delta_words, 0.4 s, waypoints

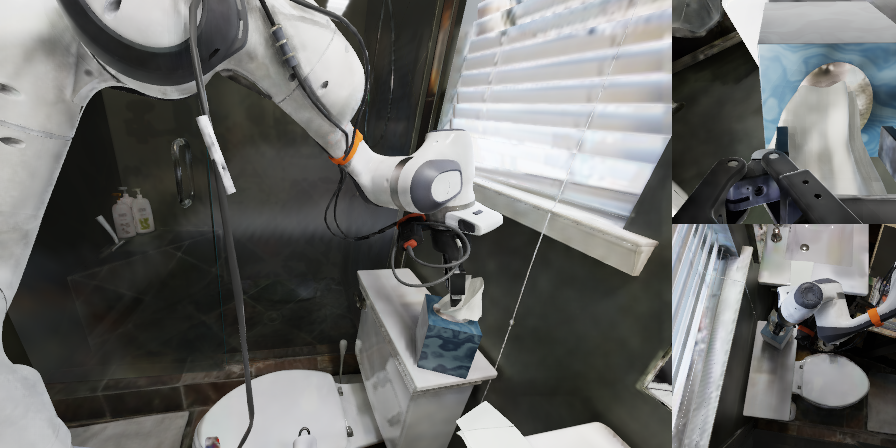R 290 346 497, 27 96 -5, 23 -2 97, 61. Camera 558, 3 38 93, 100 -8 0

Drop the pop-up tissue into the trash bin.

R left 103 up 1 near 53 tipnear 3 ccw 12 tipleft 3 close 40
